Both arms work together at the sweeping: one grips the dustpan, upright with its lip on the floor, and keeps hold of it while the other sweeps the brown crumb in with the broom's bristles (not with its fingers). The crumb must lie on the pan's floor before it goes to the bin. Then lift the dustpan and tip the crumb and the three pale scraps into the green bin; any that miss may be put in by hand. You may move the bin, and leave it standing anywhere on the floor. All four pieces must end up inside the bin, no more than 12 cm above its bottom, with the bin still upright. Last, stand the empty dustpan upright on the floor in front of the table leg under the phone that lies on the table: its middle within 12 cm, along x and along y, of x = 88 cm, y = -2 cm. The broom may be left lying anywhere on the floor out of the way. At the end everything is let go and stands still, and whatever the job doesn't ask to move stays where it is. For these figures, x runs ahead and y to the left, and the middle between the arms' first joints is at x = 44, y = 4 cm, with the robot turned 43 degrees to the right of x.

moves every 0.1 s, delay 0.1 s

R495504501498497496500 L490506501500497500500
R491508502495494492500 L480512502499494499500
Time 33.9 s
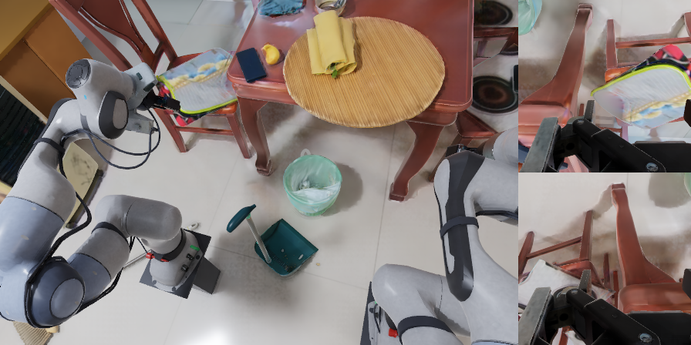C559 R610687355512589545406496533088e551642219 L403686427517588544405504530088e370642280

R477514502491489483500 L461523506498488498500
R467518501487485474500 L445532509497483498500
R455519498485484468500 L433539513496479497500
R449518494484485464500 L427543515495477497500
R448515492485488463500 L424545517494476497500
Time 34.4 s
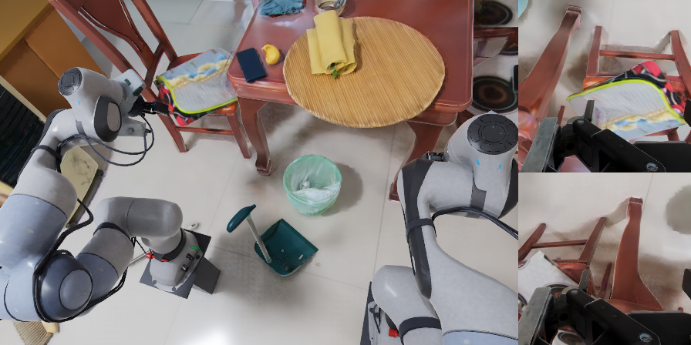C559 R599694357527590535404523517088e549643219 L388695429514589543401509514088e375640281

R449513491485489462500 L423546518493475497500
R452513494485490462500 L423546518492475498500
R454515499484491462500 L422547518492475498500
R456521507481489465500 L421546517492475499500
R454526515477487468500 L419544517492475499500
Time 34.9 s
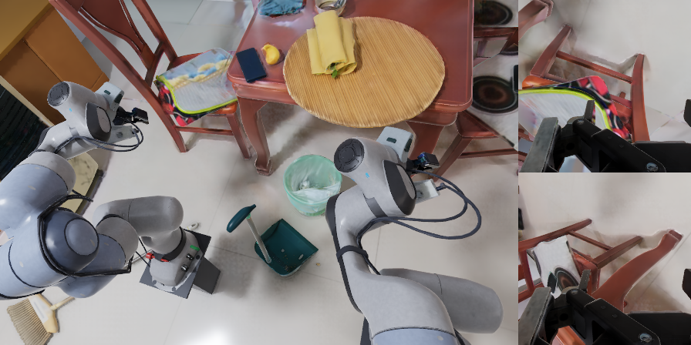C559 R579701355564573524426567493088e544643221 L360713433507592539402514483088e381629294

R455532522473484474500 L417544515491475500500
R456538527471483478500 L416544514491476500500
R462544529468483482493 L416545511492476500500
R467548528466482485493 L417545509493476500500
R472552525464481489492 L419545502494476500500
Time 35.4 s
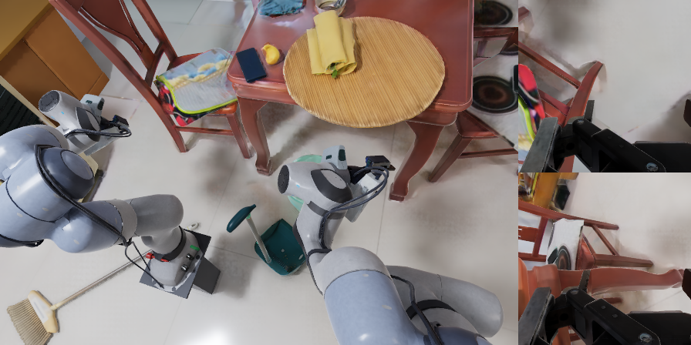C559 R564714360582553521459580455085e539631240 L331730435499595531412513454088e379618320

R476553522463480492500 L420545495495475500500
R481554518462479494500e529470604 L424542484496475501500
R484555515462478496500e543475608 L426540474496476501500
R487557512463477500500 L432536462496477501500
R488558509463476504500 L435533453497477501500
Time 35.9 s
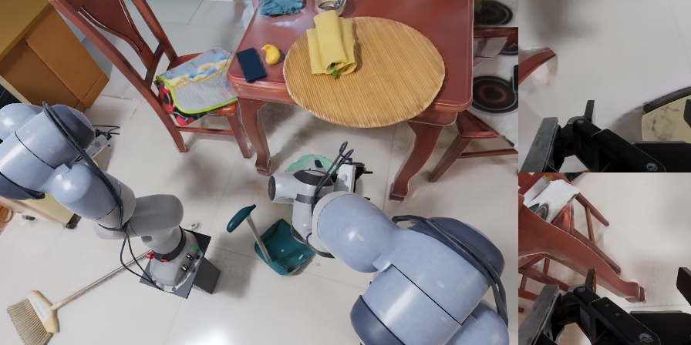C559 R558736366583551521490551414080e545620275 L301748427491597522434510426088e373617345

R491558506465475508496 L439529445497478501500
R492559503466474510500 L442527440497478501500
R495558501469471513495 L444527438497478501500
R499557498472469514500e515501511 L444527437497478501500
R504552499475467515500e507499500 L445528436497478501500
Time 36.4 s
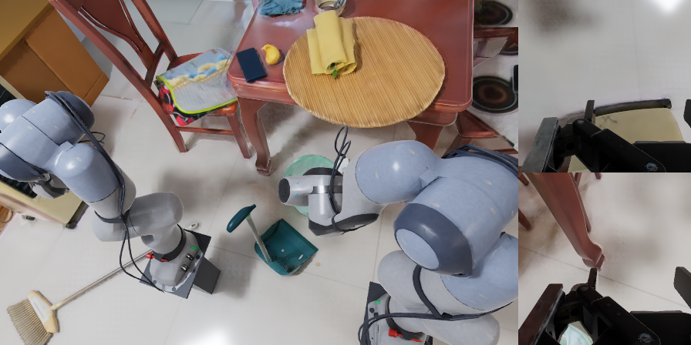C559 R555755368569569522515516402076e563619298 L283758406486598515457508410088e369620356

R508546500479466513500 L445528435496478502500
R510542504481465513500 L447529435496478503500
R507542504481465514500e549511529 L448530435496478503500
R502544507480464516500e564519539 L450531434496478504500
R499545510481464517500 L451531432496478505500
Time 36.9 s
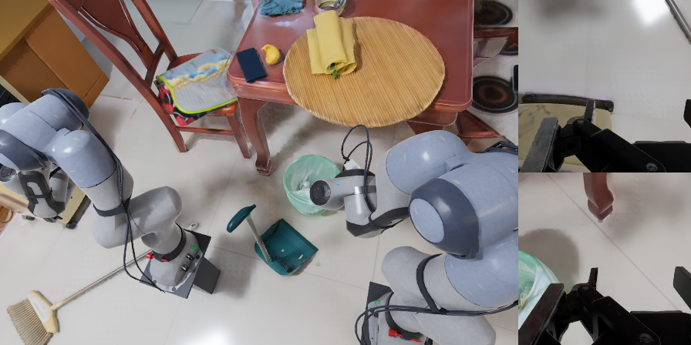C559 R558771371545585528555498416075e573620302 L265769380482598506486504401088e358626366

R494544520484462516500 L452531431496479506500
R489542532488461516500 L454531430497479506500
R484539551494460514500 L455530429497479506500
R482538563500460513500 L455530429498479507500
R478537575505459511500 L454529429498479507500
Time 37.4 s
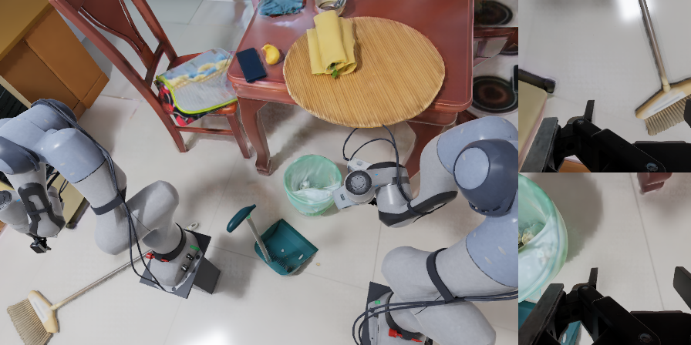C559 R559783380517594529588499452075e596631315 L249780352476597496515500401088e342637369

R475536581507459509500e542570552 L455530429498479507500
R471536582508459507500e526571553 L455529432498480507500
R470536581509459505500 L456528435499481507500
R472532565508465504500 L461524449499484505500
R476529549506471503500 L466520460499486504500
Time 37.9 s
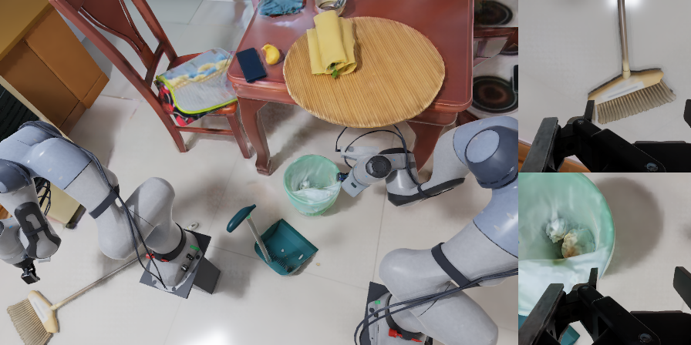C559 R554794407491592538600510501075e611652330 L236790324472595487540499408088e327650365

R483520529504481502500 L476512479500490503500
R490511516503489501500 L484506492501494502500
R494503509502494501500 L490501500501496502500
R497499505502496500500 L494498502502497501500
R499498504502497500500 L496497502502497501500
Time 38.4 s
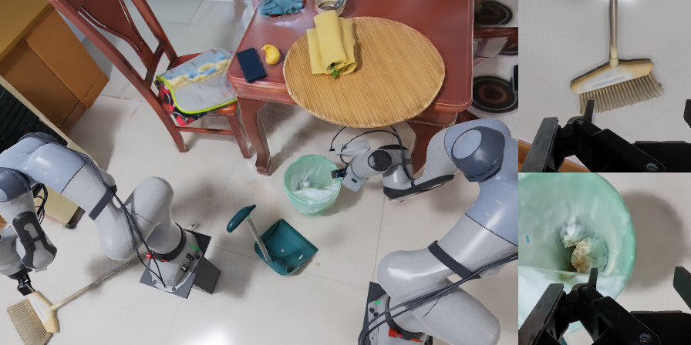C559 R549801416481590539597512519075e611664338 L229794317471594483547499412088e321658364

R499498504501497500500 L497498501502498501500
R499499503 L498498501
R499500502 L499499501
hold
hold
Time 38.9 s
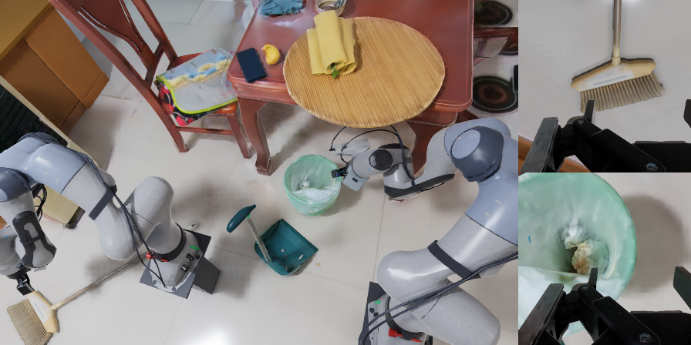C559 R549801417480590539597512522075e611664338 L228794317471594484549501413088e321658363

hold
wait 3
R500504503 L505509503500500499500
R498509506 L509519505501500497500
R495520512 L518541511502500495500
R491530517 L526559515503501493500
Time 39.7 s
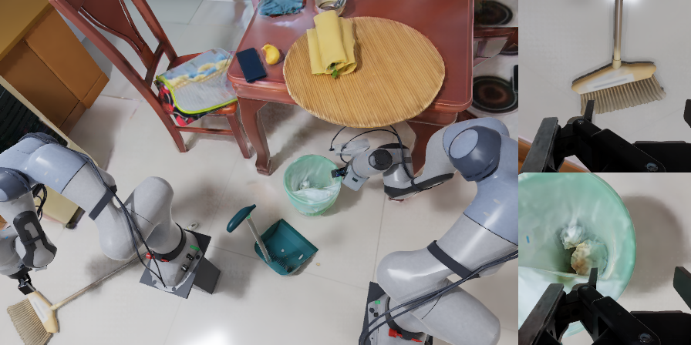C559 R549801418480590539597511522075e610665340 L230796318472595485550501413088e320659364

R488540520 L531574517504501491500
R486547522 L531581515504501491500
R486550522 L529582514504501491495
R487550522 L527581514505501492495
R490542519 L526581516505501492494
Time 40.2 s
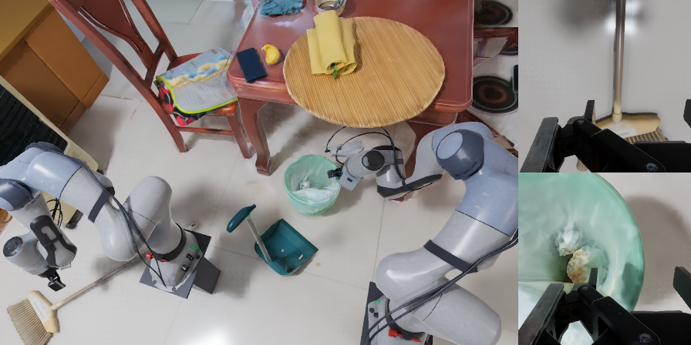C559 R546813424480590539597511523075e608676345 L244822325485598491550500413085e314671363

R492533516 L526580517505501492500
R496521512 L526579518506501492500
R498511508 L526578518506501492500
R500505505 L520565515505500494500
R501502503 L515553512504500495500
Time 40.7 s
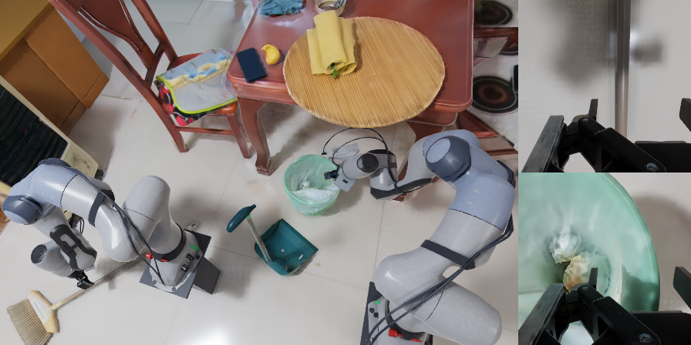C559 R543823428479590539597512523075e607687348 L256850332498600497549499413081e310689361

R500501502 L506532508503499498500
L500517506
L497506504
L497501503
L499500503
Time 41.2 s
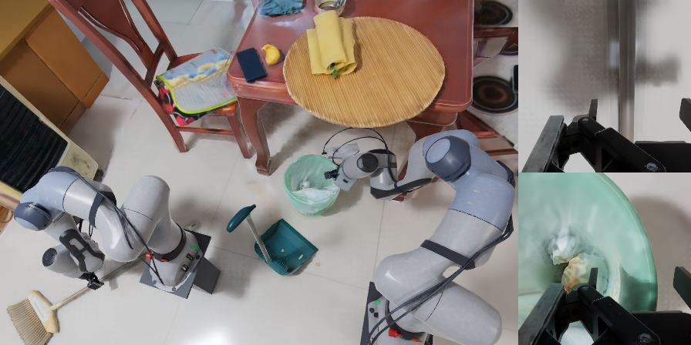C559 R544823428480590539597512522075e607687348 L259860333500600499548499412081e309699360

L501501503
L501500503
L501500502
hold
hold
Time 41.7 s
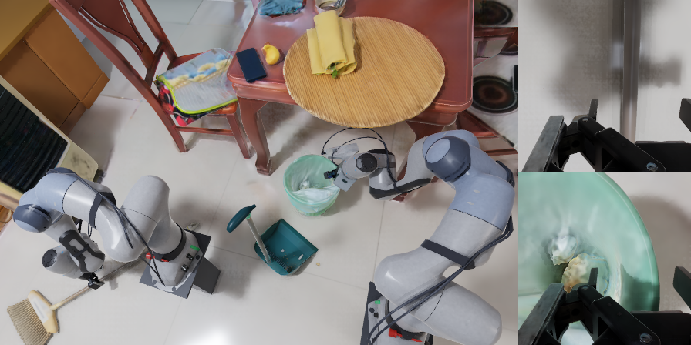C559 R543823429480590539597512522075e607687349 L259861334500600501550501413081e309699359

hold
L500498499
L500498499
L500498499
L500502499
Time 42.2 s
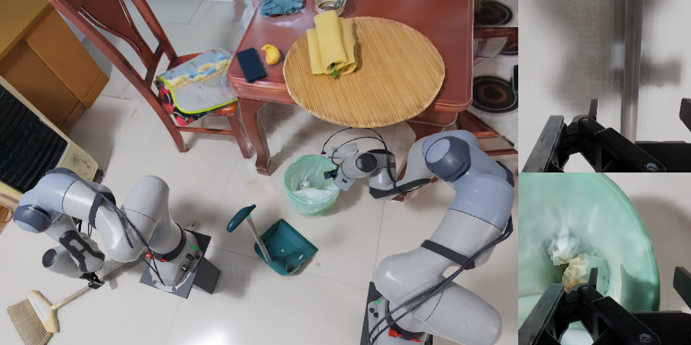C559 R543823429480590539597512522075e607688349 L259861334501600501550501413081e308699359

L500507499
L500517499499500500492
L500527499499500500492
L500532499499500500490
L499534498
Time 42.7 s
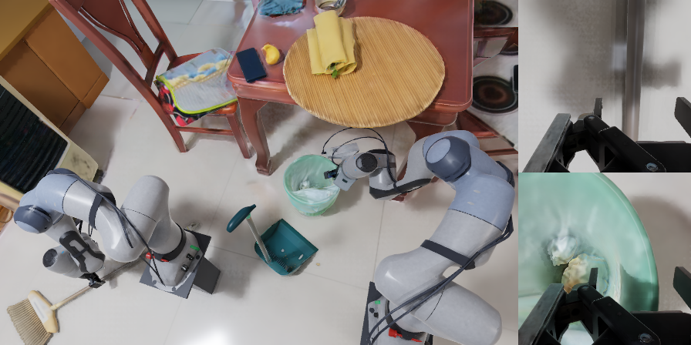C559 R543823429480590539597512522075e607688349 L259863335501600501550500413074e309701359

L499531498
L498527498
L497521498
L497517498
R500500500500500500460 L497513498500500501460
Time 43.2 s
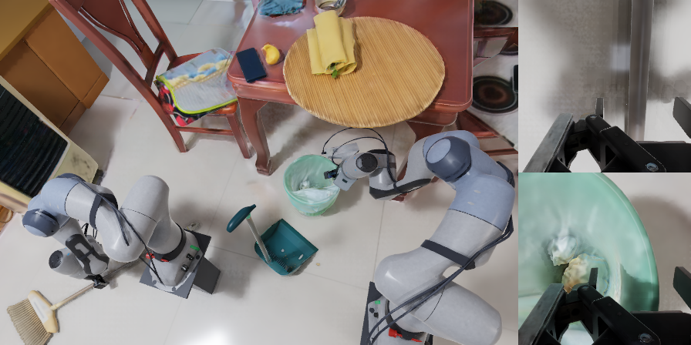C559 R543823429480590539597512522075e607688348 L259870335501600501550500413071e309708358

R500500500500500500460 L498511498500500500460
R500500500500500500460 L499510498500500500460
R500500500500500500460 L500509498500501500460
R500500500500500500461 L501509498500501500460
R500500500500500500468 L501509499500501500470
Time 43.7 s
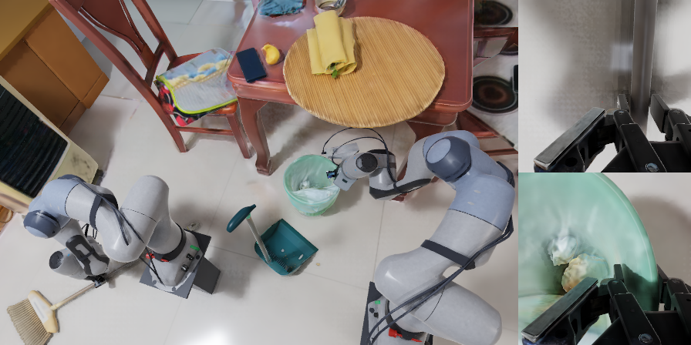C559 R543823429480590539597512522024e607688348 L259871335501600501550500414024e309709358

R500500499500500500484 L501509499499501500481
R501501500500500499493 L501508499499501500481
R501501500500500499493 L501508499499501500481
R501500500500500499493 L501508499
L501508499
L501508499
L501508499
L501508499
R501489500 L501495500501500497490
R501478500 L502481501503500494490
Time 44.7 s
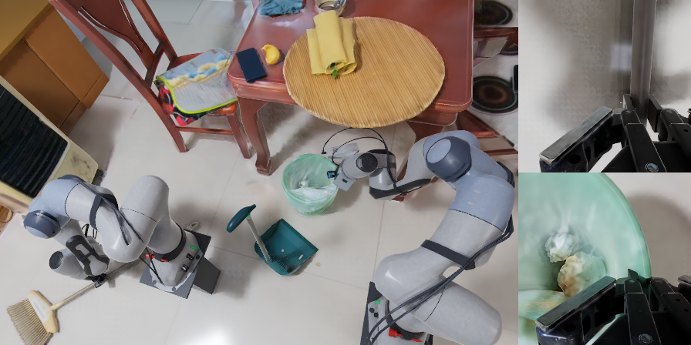C559 R543823429480590539597512522008e607687348 L259871335501600501550500414019e309708358

R503452492500502499493 L503453503507499488490
R506427483501504499493 L504425505511498482490
R510416460501508499493 L506401507513497478490
R515414438500512499493 L510386510514497476490
R519430416499517498493e506402450 L514381514515496475490
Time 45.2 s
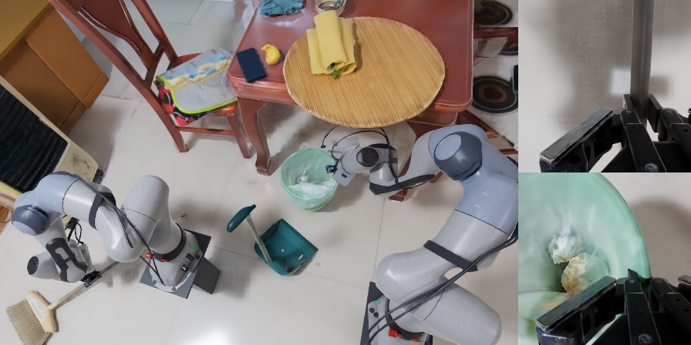C559 R542809428480589541597513518007e609677345 L256855336517598511551501414019e308697356

R520446403499519498493e503410447 L518384518515495475490
R519463398499524497493 L519390522516495475490
R515474399500527498493 L517395524516495475490
R508479408501533498493 L513399527518495475490
R502481418502537499493 L507400530519494474490
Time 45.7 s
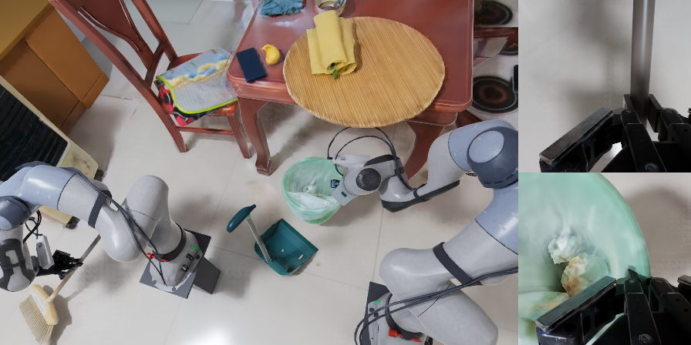C559 R545795397493591542599512490007e612654331 L260814342546583531557499418019e310675351

R495482430503540499493 L505403535521494474490
R489483438503542499493 L505405540522494473490
R485485437503540499493e453468500 L510410547521495476490
R481487434504538499493e447472506 L515413553519495479490
R480490429505532499493 L523417560516494484490
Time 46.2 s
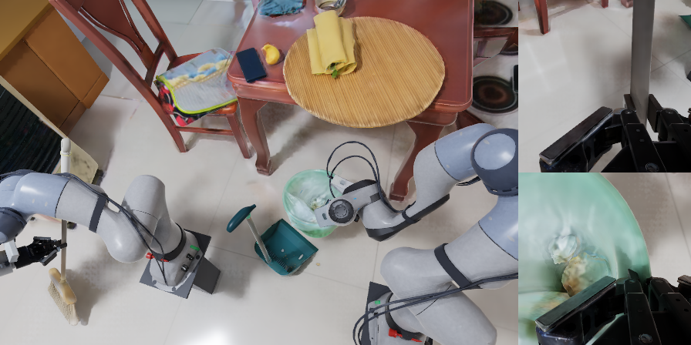C559 R540793366517592535579508439007e606647329 L266776355568550553563497422019e311668342

R481491427507528499493 L530417566513493489490
R483494425507522500493 L538417569510493494490
R485497424507519500493e445488511 L547415570508493497490
R484501424506512501493e442494514 L553413571506492498490
R481503424505507502493 L556413570506491500490
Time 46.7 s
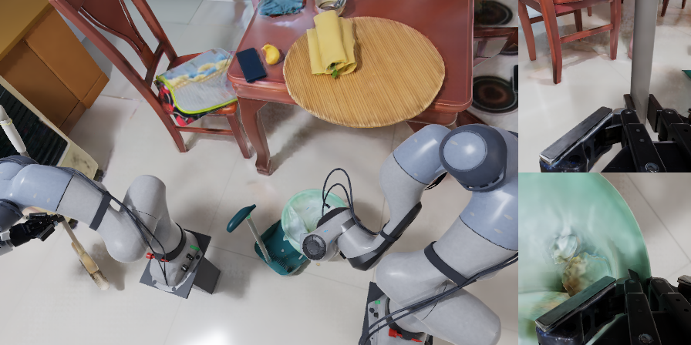C559 R533793338529591531562507422007e592646336 L276754372571537559565496424019e318655344

R476505425505501502493 L556416569505491501490
R473507423504497503493 L556419567505490501490
R467508423503491503493e419523518 L555420565504490501490
R464509423501485504493e413525511 L554421565504490502490
R464507433501477504493 L554421564505491502490
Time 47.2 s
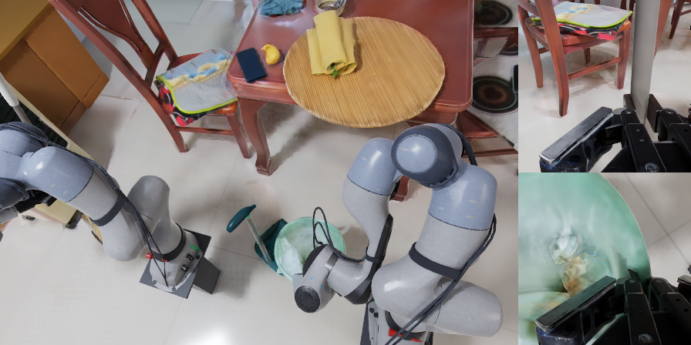C559 R525794310527589536567509427007e568649342 L294727394569535563569495428018e341631348

R464504444501471504493 L554421564505491502490
R465501462501467504493 L556421563506491501490
R465499475500464504493 L557421561506491501490
R458504478500462505493e464495481 L562423556506491501490
R454509475500461505493e460499479 L566424551506491501490
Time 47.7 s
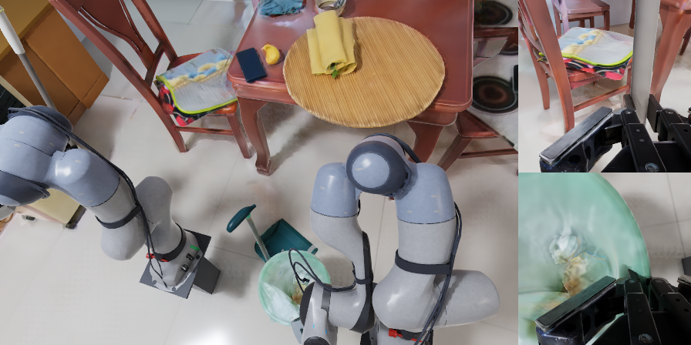C559 R516795291512589543592507460007e543654340 L314702415565535567573496431018e368618342

R459532473499473506493 L574428543506492500490
R464554473499484506493 L580431536506492500490
R472562479499494505493 L586435528506491500490
R480564482497500504493e446557492 L589438523507491500490
R486552486497502504493e463548495 L592439519507491500490
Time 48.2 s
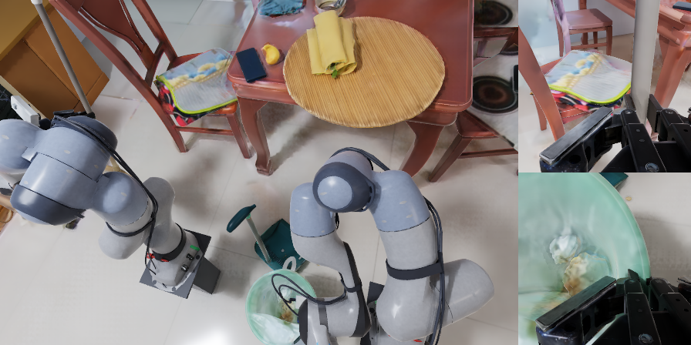C559 R506807285498589546599507490007e527661336 L340681429562535570576496435018e397617328

R488541490497503505493 L593440516507492500490
R489530494498503507493 L593441514507492499490
R488524496498503507493 L593441512508492499490
R489519497499502507493 L592441511508492499490
R489517497499502507493 L591441510509493499490
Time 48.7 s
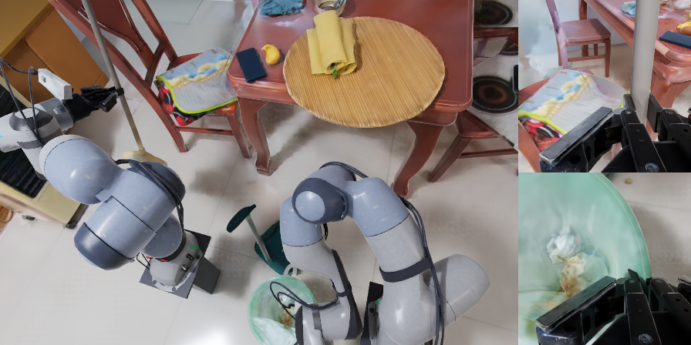C559 R506819283500589545599506489007e518674335 L374665435558535574580496440018e425631309

R489515497499502506493 L576447507509494499490
R490513496498502506493 L561453505509495498490
R490511496498502506493 L537464502508497497490
R490510497498502506493 L520471501508498497490
R490510497498502506493 L509476501508499496490
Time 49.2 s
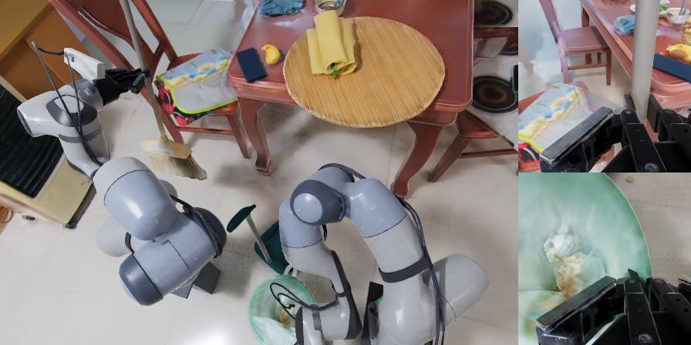C559 R506821283499589545599507489007e517676335 L397655437552536577583498444018e439650296

R491510497498502506493 L506477502508500496490
R492509496498502505493 L506477502508500496490
R495506495498501503493 L507476501508500496490
R496502496 L507479500507501497490
R497501497 L506484499505501499490
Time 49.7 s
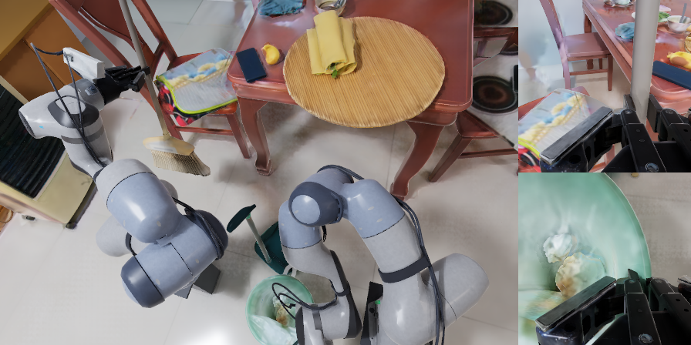C559 R504823283496589545599511487007e516677335 L398652438552532579584498445018e439651295

R498500498 L503489498503501500490
L501493498
L499497500
L499499501
hold
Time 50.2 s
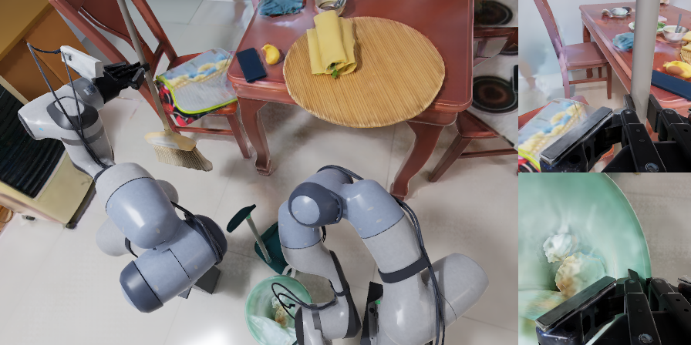C559 R503823283495590544598512487007e516677335 L399649437553528580583499445018e438652293

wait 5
L499501501
L499501501
L499501501
R501499500501500500540 L499501501
R501498500501500500540 L499501501
R501498500501500500540 L499502501
